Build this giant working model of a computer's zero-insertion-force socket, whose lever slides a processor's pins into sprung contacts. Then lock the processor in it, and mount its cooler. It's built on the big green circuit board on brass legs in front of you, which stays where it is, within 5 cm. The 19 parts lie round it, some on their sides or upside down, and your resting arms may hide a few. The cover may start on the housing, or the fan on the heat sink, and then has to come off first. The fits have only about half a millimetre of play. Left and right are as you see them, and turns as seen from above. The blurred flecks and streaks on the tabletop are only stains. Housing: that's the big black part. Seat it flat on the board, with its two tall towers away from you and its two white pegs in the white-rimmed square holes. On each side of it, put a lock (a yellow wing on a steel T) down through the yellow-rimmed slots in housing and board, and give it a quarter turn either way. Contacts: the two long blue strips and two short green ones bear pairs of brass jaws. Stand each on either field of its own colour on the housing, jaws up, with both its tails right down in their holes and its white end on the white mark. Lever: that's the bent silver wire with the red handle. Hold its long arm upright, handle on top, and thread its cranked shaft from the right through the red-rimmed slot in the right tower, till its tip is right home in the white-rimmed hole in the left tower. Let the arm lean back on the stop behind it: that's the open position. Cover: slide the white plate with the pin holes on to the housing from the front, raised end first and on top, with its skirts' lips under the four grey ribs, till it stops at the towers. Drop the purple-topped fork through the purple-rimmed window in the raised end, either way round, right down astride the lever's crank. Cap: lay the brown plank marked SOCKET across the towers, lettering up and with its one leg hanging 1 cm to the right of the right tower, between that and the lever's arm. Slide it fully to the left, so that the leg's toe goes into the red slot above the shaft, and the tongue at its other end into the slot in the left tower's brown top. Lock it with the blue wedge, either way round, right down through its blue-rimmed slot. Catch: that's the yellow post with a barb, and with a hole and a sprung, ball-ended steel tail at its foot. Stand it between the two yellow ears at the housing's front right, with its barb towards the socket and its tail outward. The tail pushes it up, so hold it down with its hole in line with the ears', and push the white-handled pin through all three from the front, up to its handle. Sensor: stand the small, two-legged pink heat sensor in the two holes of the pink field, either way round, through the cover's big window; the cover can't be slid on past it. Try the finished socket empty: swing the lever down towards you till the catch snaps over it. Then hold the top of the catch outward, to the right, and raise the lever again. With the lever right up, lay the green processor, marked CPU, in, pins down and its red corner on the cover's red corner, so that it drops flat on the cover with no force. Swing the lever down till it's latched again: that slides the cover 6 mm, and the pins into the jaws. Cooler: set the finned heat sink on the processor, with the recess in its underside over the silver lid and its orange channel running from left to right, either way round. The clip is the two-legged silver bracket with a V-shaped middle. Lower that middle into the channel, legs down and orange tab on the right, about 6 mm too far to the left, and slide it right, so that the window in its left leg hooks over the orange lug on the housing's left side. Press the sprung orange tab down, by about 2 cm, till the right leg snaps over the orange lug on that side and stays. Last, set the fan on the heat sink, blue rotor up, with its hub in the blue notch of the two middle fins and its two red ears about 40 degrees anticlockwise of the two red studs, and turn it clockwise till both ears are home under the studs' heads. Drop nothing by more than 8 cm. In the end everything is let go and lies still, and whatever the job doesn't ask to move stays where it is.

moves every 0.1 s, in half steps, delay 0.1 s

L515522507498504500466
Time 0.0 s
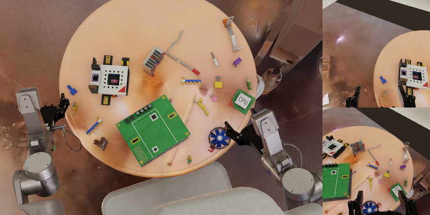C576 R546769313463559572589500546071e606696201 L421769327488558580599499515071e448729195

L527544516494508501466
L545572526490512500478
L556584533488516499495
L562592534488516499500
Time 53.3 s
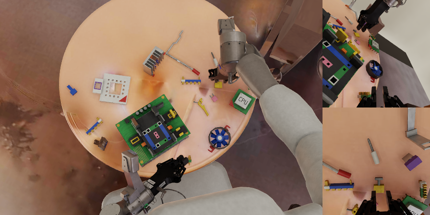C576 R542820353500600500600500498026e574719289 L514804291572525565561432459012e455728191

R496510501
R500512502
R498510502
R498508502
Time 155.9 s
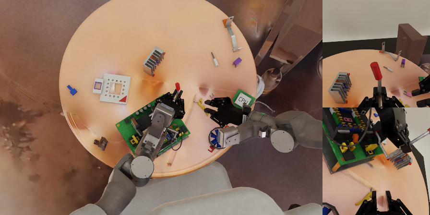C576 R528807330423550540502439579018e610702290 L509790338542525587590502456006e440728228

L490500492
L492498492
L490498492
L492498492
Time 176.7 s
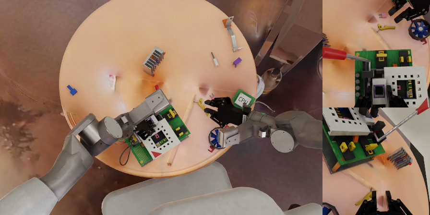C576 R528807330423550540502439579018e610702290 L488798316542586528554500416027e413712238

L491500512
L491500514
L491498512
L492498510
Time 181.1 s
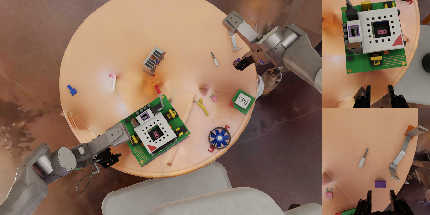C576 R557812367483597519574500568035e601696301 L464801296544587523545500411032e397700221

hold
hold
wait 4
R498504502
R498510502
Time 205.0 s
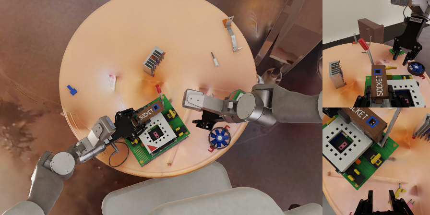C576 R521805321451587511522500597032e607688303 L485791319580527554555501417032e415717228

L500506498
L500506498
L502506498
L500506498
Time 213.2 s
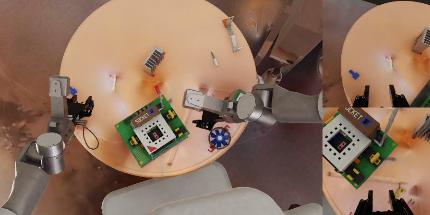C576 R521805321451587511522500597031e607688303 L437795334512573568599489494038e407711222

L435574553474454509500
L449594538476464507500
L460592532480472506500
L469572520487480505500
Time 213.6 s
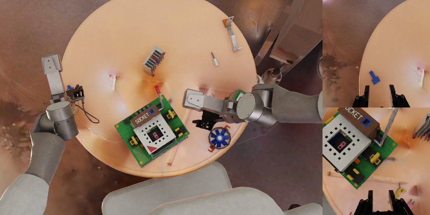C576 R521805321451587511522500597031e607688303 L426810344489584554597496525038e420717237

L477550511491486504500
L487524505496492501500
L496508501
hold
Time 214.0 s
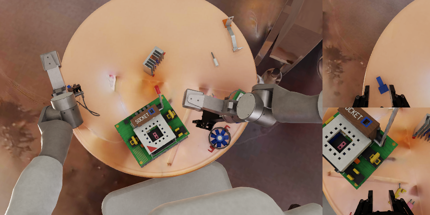C576 R521805321451587511522500597031e607688303 L422818346483586548594500533038e429717247

hold
hold
L499506504500500500487
L499510506498500500487
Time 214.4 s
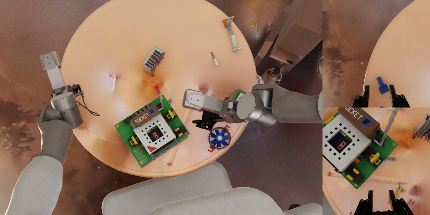C576 R521805321451587511522500597031e607688303 L422818346483586548594500533035e429717248

L499508504498500502492
L499508506
L499512506
L497510505
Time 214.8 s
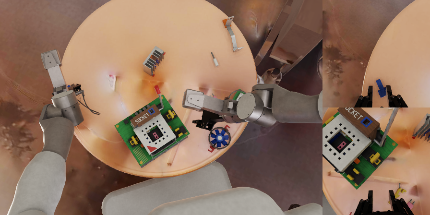C576 R521805321451587511522500597031e607688303 L422820348483586547594500534025e432717251

L497510505
L497512505
L497510503
L495508503
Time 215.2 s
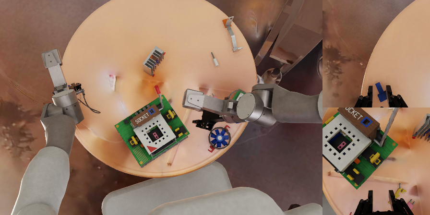C576 R521805321451587511522500597031e607688303 L422822349483586547594500534025e435716254

L497508505
L497508503
L498506502
L498504500
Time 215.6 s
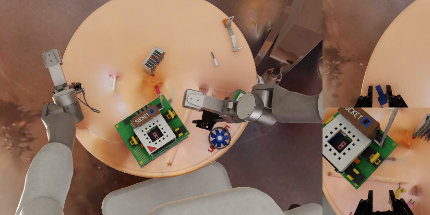C576 R521805321451587511522500597031e607688303 L421824350483586547594500534025e438715257

hold
hold
hold
L498500502500502500475
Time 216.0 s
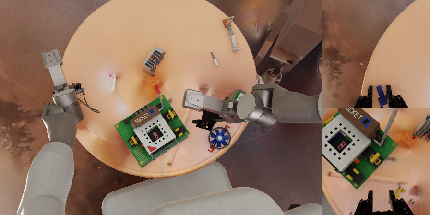C576 R521805321451587511522500597031e607688303 L421824350483587547594500534025e439714258

L498502502500502500475
L498500500500500500487
L500500500500500500492
L500500498500500500492
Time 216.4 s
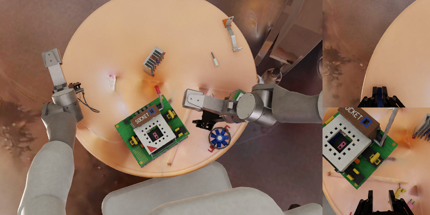C576 R521805321451587511522500597031e607688303 L421824350484586548594500533009e439714258

L499502496500500500492
hold
L497504495
L498502498
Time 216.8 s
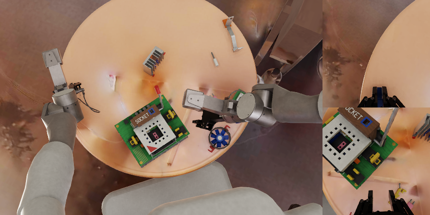C576 R521805321451587511522500597031e607688303 L422824350484586548595500533009e438714258

hold
hold
hold
R491470502506500499483 L498496498
R483440502513498499483 L498490498
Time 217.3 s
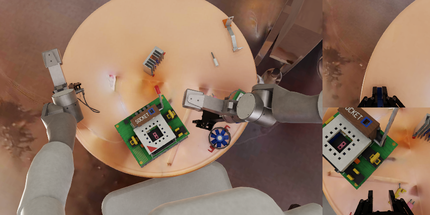C576 R521804321452587511522500597028e607687303 L421824350484586548595500533009e438714257

R469402503518496502489 L498484498
R462380506522496503500 L500480498
R451372508526496502500 L500472500
R447374507531494501500e516488491 L502466500
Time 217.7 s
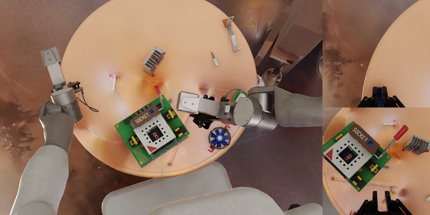C576 R516786321452585522520486597015e611682302 L421820350483586548594500533009e433715254

R425402506545492502500e483524504 L524458493494508499492
R407432504557490502500 L548454486490516500492
R390470486559486501500 L577436484486524497492
R388490488561486501500 L591426477482528496492
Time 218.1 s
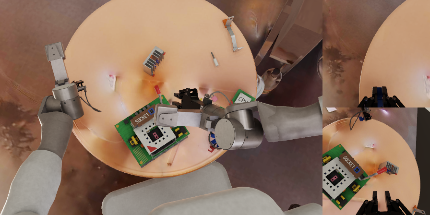C576 R501767325451572550516452586015e605687304 L428812348487589543597502526009e428716249

R393512485560486497500 L596416480484532499492
R394518487562488497500e384596477 L597416478482532498492
R402534489556488498500e392588460 L596416480482530498492
R414552489550492497500 L598412485484530499492
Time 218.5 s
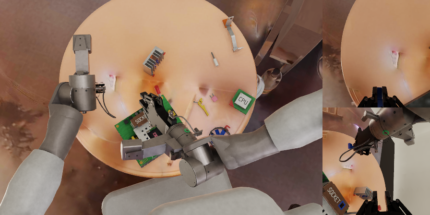C576 R480767325446543572510418556015e583704304 L446797341496595531600503504009e425715248

R440548495538494496500 L593420486486530497492
R455540492525494497500 L583426487486526497492e492462547
R478520497513498499500 L555444492490518500492
R491506496e498516481 L529458500495516503492
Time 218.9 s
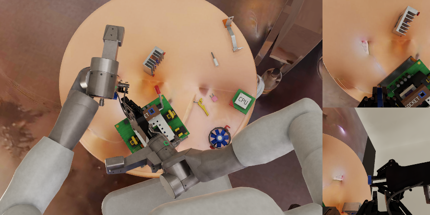C576 R469775325443525579506406535015e568714297 L465782337504598519599499485009e427712254

Re509510488 L515482499498508502492e489476520
R503502503 L502492502
R503502503 L494500501
hold
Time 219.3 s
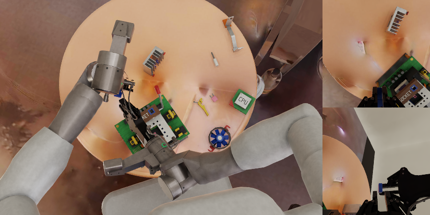C576 R468775324443525578506406534015e568715295 L468778337503598517598500480009e425707258

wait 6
R497502503
R492502507
R492500507
R489498506
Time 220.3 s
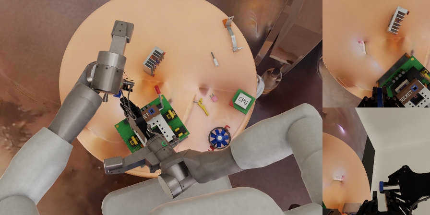C576 R468776325444525579506406534015e568715295 L467778337503598517598500480009e425707258

R488498510500500502500
R490498506
R490498506e501504494
R488500508e501504496
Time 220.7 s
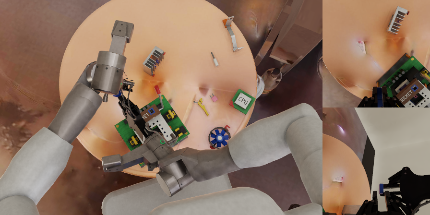C576 R467776327444525579506406534015e567715295 L467778337503598517598500480009e425707258

R492502507
R492500507
R490500506
R490498506
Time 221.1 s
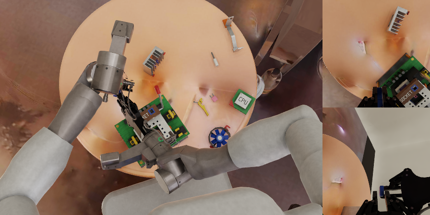C576 R466777328444525579506406534015e567716294 L467778337503598517598500480009e425707258

R489498506
R488498508
R490498508
R490498506
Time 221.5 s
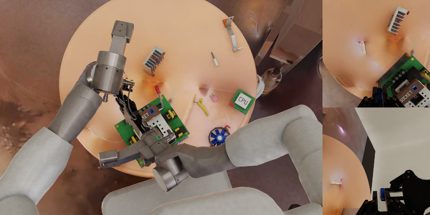C576 R465777330444525579506406534015e565716294 L467778337503598517598500480009e425707258

R493498503
R494496501
R494496501
R496496501
R496496499
R496496499
R496496499
R496496499
R496496499
R496498499
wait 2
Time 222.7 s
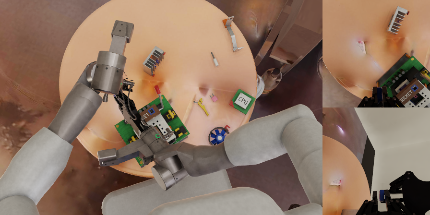C576 R464777330444525579506406534015e565716294 L467778337503598517598500480009e425707258

R498500502498500502485
R498500502498500502485
R500500500500500500493
R500500500500500500493
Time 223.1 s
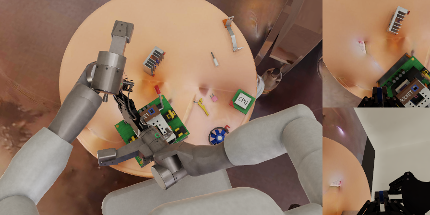C576 R464777330443525579507406535008e565715294 L467779337503598517598500480009e425707258

R500500500500500500493
hold
L502498500500500500514
L502498500500500500508
L500500500500500500505
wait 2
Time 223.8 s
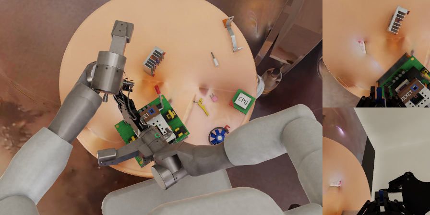C576 R464777330443525579507406535008e565715294 L467778337503598517598500480017e425707258

hold
L500494498
L500488498
L498482498
L496480499e470464514
R509502498489506506493 L497470497e463452519
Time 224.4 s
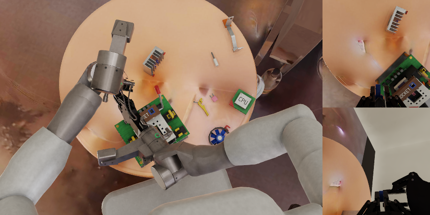C576 R464777330443525579507406535008e565716294 L468776336504598517598499481017e424706258

R520504494477514513493 L488458497
R531506490464524523493 L464482506505504495500
R538508488457530529493 L442512514507504487500
R540508486454530531493 L416550490508504473500e421478440
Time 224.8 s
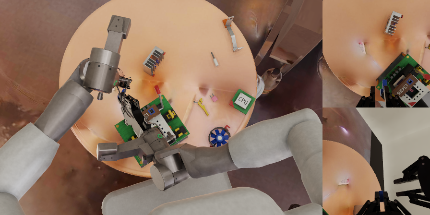C576 R467778329449534579523416550008e569717292 L465771337508598520598497478017e417700258

R542508487454530531493 L419568470511508461500e402456425
R541506489454532531493e548520457 L433584432517514452500e400460398
R541506489455532529493e547518455 L451596399521518443500e412476378
R542510485453532529493 L487600366518520445500e437494376
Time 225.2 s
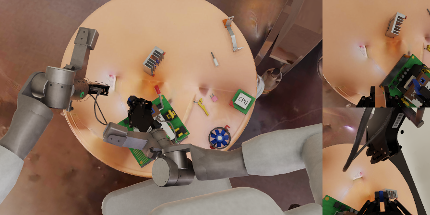C576 R475779327457549576552444565008e578720286 L455780335531591528594477474017e404697246

R542508487454530531493 L516596346513520450500e461510387
R539506488456530531493 L541576362505512468500
R541506489455532529493 L557546400502506480500
R535504489462526524493 L553524434503504486500
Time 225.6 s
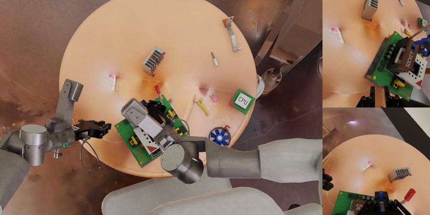C576 R482780324461565565575481564008e586722279 L459795311558574532580454461017e397698228

R530502492471520520493 L534520450500502492500
R517514496486510509493e515504477 L516512475
R508520500e502506482 L505506489
R503522497 L501502496
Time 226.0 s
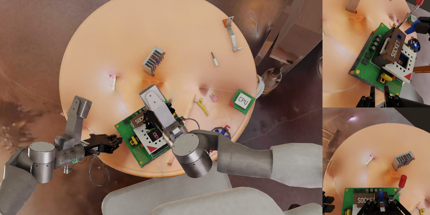C576 R487782323460570559582500557008e591722275 L466798304563571532577450459017e397699224

R502516498
R500508500
R500504498 L498502498
hold
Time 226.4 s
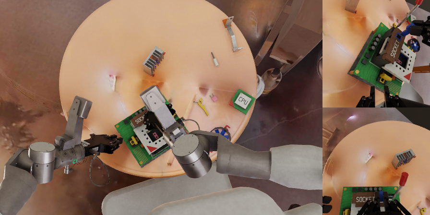C576 R487784323460571559583500556008e591723274 L466798303563571532577450459017e397700224

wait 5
R502502498503500503493
R503504497507500504493
R505510495
R505512497
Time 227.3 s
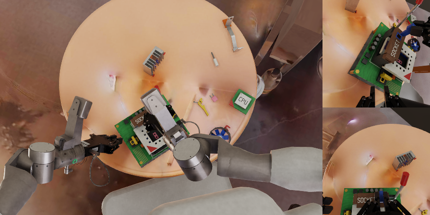C576 R487784323459568561583500556008e591723273 L466798303563571532577450459017e397699224

R504508501
R504506501
R502504500
hold
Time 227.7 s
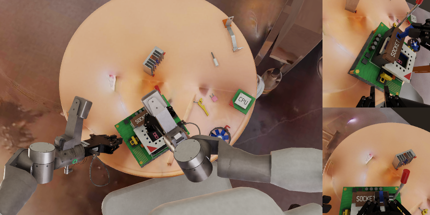C576 R487786322459568561583499556008e592723273 L466798303563571532577450459017e397699224

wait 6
R502502500
R502504500
R502506500
R502508500
R500508500
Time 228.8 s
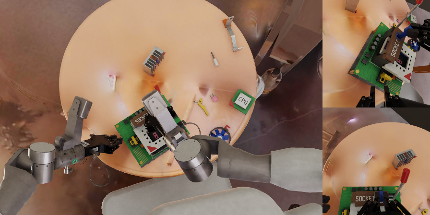C576 R487786323459568561583499556008e591723273 L466798303563571532577450459017e397699224

R500506500
R498510500
R498510500
R498512500
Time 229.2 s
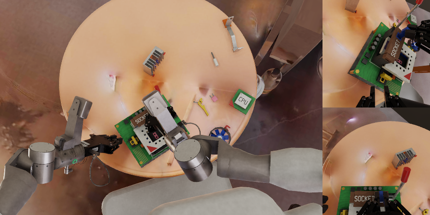C576 R488788323459568561583499556008e591723273 L466798303563571532577450459017e397699224

R498512500
R498512500
R498512500
R498510500
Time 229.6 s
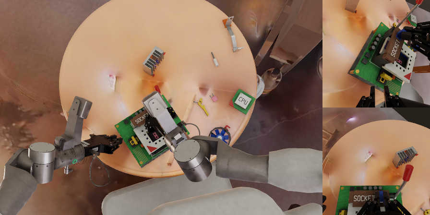C576 R487791323459568561583499556008e590723273 L466798303563571532577450459017e397699224

R500506498
R500504500
hold
hold
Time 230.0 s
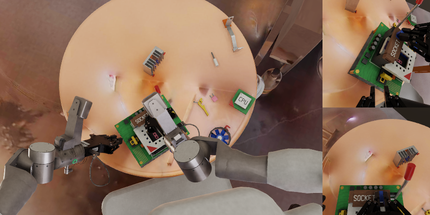C576 R487792323459568561583499556008e590723273 L466798303563571532577450459017e397699224

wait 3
R500502498500500500514
R500500498500500500506
hold
hold
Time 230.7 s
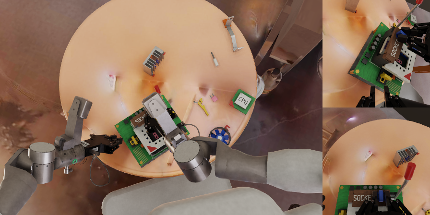C576 R487792323459568561583499556015e590724272 L466798303563571532577450459017e397699224

hold
hold
R503496497
R506492493
R510488490
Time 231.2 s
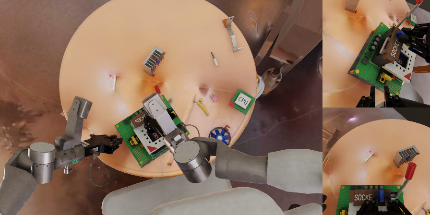C576 R487791322459568561583500556014e590723272 L466798303563571532577450459017e397699224

R511486486
R514480481
R518476475
R538486496484496490500
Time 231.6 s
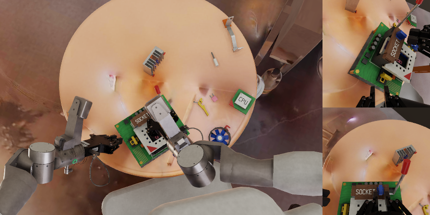C576 R490788319459568561583499556014e594722272 L466798303563571532577450459017e397699224

R559498519472494479500
R588490558464494469500
R600488565453490463500
R604496576453490461500e499468561
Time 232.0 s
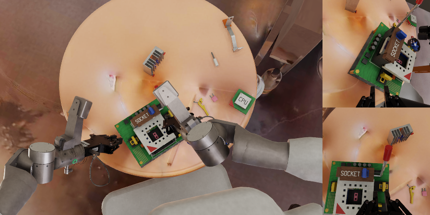C576 R504790320471588537579500562014e599718277 L466798303563571532577450459017e397699224

R601512580457492462500e479470567
R577562560467496472500
R549598548479496483500
R538614521483496484500
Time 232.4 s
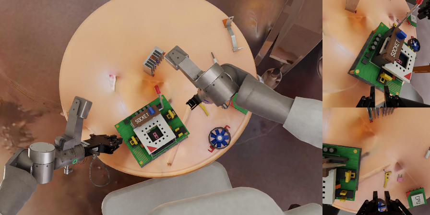C576 R521798331490599509574501567014e595712289 L466798303563571532577450459017e397699224

R533604519488498487500
R519576516492500492500e455488537
R518552512493500492500e462486533
R507522514
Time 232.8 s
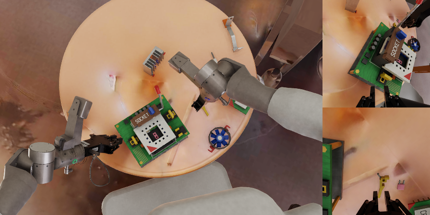C576 R527817333498600499573503568014e587711295 L466798303563571532577450459017e397699224

R502504509
R497498505
R497498503
R497498503
R497498503
R497498503
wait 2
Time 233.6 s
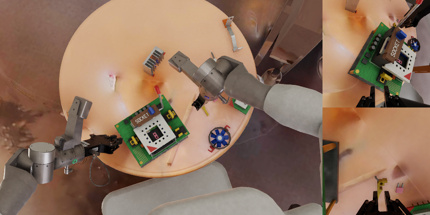C576 R527819334499600498573502568014e584711297 L466798303563571532577450459017e397699224

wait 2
R500506500500500500507
R500510500500500500507
R502510500500500500505
R500512502
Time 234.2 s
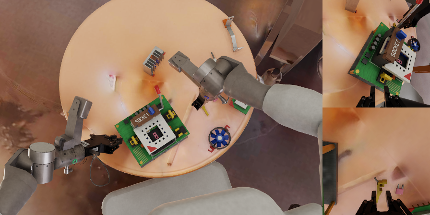C576 R527820334499600499573502568019e583710297 L466798303563571532577450459017e397699224

R500512502e489492512
R500510500e491490514
R503510503
R502512500
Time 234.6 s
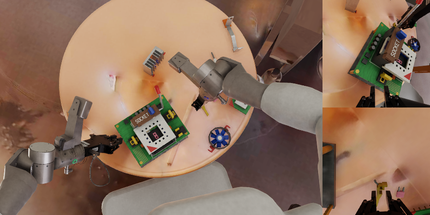C576 R527822334499600499573502568019e582710299 L466798303563571532577450459017e397699224

R500510498
R500510498
R500512498
R500512498
